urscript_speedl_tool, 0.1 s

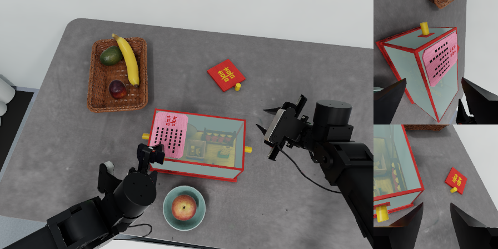R 213 592 261, -48 64 61, 45 -42 79, 40. L -69 579 142, 30 63 72, 25 -78 58, 83. Camera 765, 0 92 38, 100 0 0

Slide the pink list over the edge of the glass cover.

speedl(in_tool([0.001, 0.060, 0.066, -0.04, -0.26, 0.54]), a=5) # right
rq_move(137) # right
speedl(in_tool([0.001, -0.048, 0.036, -0.03, -0.01, -0.02]), a=5) # left
rq_move(10) # left
